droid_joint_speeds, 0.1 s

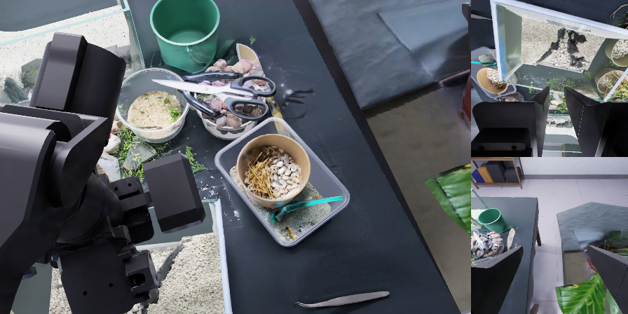R joints 1 70 73 -43 1 1, 355 -307 280, 77 0 -64, -1 -100 0, 86. L joints -30 95 98 -85 -1 153, 281 155 213, 14 -6 -99, 5 100 -5, 19. Camera 90 96 718, 40 -15 -91, -35 -94 0

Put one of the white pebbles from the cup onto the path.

[0.00, 0.00, 0.00, 0.00, 0.00, 0.00, 0.00, -0.02, 0.04, 0.02, -0.04, 0.05, 0.24, 0.78]
